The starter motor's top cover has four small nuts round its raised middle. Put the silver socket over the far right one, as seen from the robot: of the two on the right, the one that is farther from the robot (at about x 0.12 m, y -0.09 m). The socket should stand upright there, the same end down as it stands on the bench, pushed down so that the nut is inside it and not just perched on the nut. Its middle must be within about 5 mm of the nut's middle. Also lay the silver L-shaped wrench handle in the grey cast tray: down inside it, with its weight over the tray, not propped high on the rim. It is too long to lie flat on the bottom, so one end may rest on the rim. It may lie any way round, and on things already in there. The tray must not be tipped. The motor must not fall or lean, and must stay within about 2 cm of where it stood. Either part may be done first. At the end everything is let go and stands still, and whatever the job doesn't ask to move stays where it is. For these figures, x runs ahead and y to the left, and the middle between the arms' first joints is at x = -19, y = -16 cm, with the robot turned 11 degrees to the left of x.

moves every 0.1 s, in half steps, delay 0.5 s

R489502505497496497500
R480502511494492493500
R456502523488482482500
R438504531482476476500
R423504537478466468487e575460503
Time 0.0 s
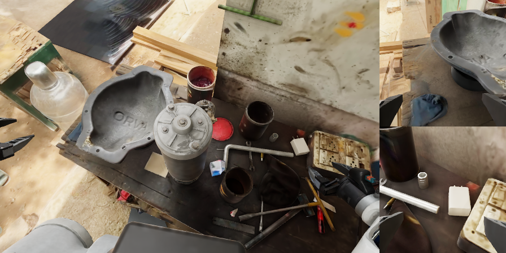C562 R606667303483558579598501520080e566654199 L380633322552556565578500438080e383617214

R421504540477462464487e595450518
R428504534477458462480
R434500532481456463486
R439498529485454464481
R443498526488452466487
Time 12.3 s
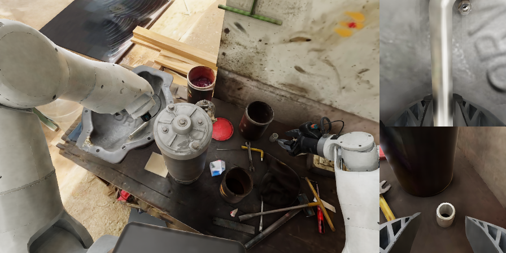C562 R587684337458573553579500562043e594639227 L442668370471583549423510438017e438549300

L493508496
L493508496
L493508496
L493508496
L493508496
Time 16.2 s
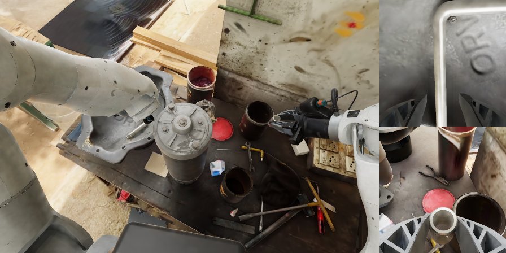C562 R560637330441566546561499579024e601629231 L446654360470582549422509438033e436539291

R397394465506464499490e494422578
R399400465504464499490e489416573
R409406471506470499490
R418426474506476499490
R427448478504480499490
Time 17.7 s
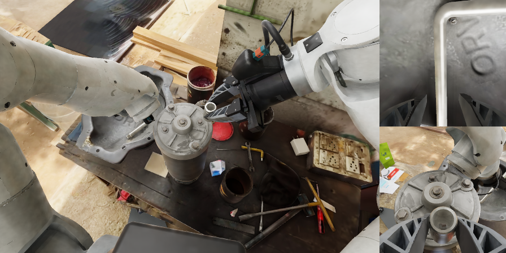C562 R508591310427568502503500600024e599593265 L447654360470582549422509438033e436539291

R478502501
R484510500
R492518500
R498526499e510492483
R500528498e515488478
R506520501
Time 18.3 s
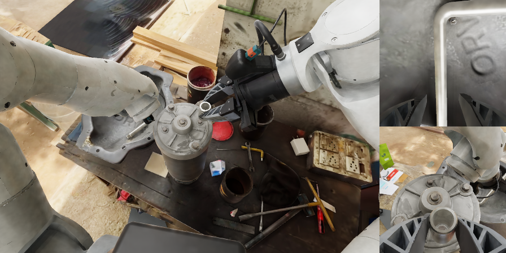C562 R505592310427568502504500600024e599591265 L447654360470582549422509438033e436539291

R504520501
R500512500
R500506500e504492493
Re504490493
hold
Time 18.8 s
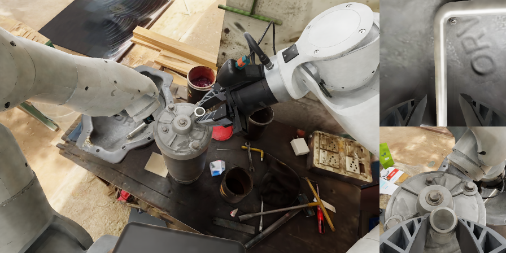C562 R503597310427568502503500600024e600590263 L447654360470582549422509438033e436539291

hold
hold
hold
R502502500500500500514
R502502500500500500513
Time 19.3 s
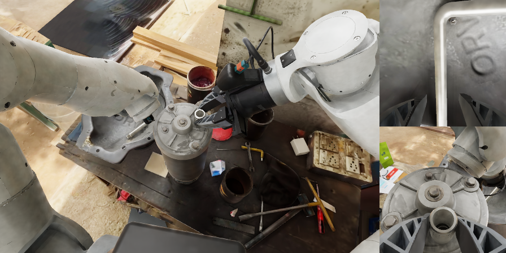C562 R503599310427568502503500600024e601589262 L447654360470582549422509438033e436539291

R500502500500500500511
hold
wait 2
R506492501
R514486499
R533468500
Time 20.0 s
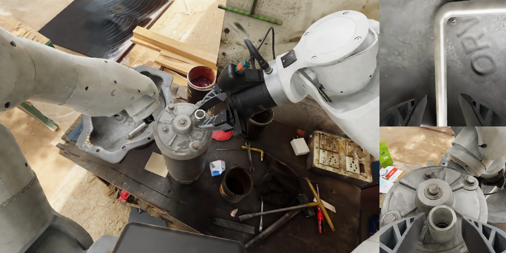C562 R503599310427568502503500600036e601589261 L447654360470582549422509438033e436539291

R546456501e515458468
R548452505e514454466
R547452505
R530464503
R519478504
R511490502e503480487
R504494501e503482487
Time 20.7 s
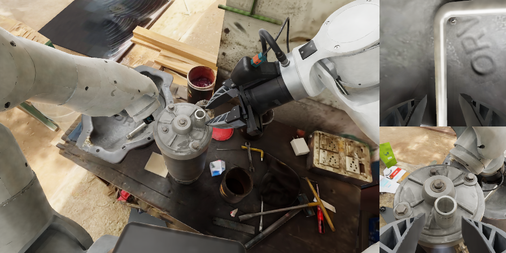C562 R509594309427568501502501600036e603585258 L447654360470582549422509438033e436539291

R502492501
R502494500
hold
hold
hold
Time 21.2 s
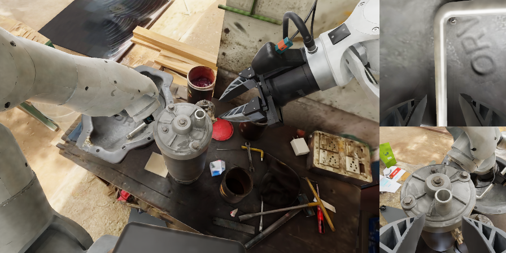C562 R515589310427568501503501600036e604580254 L447654360470582549422509438033e436539291

hold
hold
hold
hold
hold
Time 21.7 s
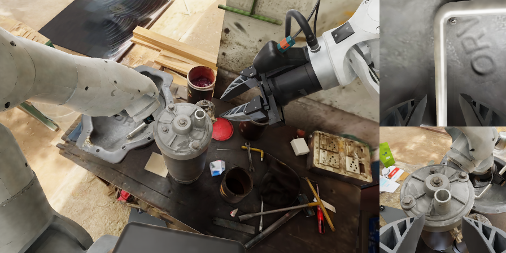C562 R515588310427568502503500600036e604579254 L447654360470582549422509438033e436539291

hold
hold
hold
hold
hold
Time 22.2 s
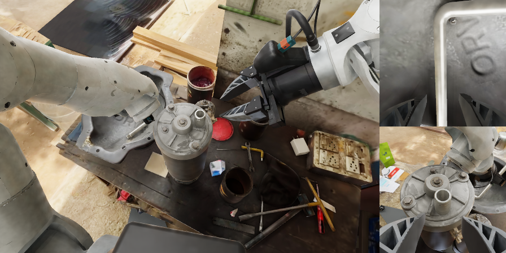C562 R515588310427568502503500600036e604579254 L447654360470582549422509438033e436539291

hold
hold
hold
hold
hold
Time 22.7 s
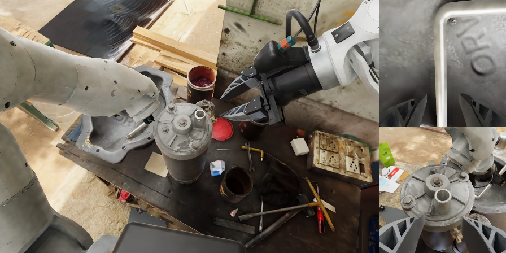C562 R515588310427568502503500600036e604579253 L447654360470582549422509438033e436539291

done
